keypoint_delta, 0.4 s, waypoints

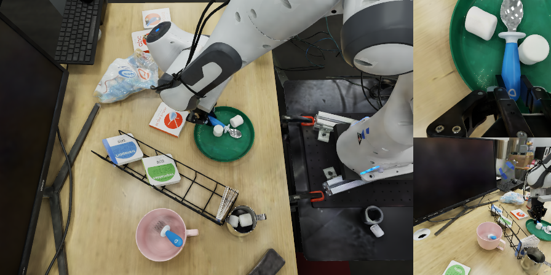R 12 833 392, 35 91 -21, -51 0 -86, 23. Camera 851, 0 93 37, 100 0 0

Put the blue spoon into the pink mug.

R501439499490499480513499519
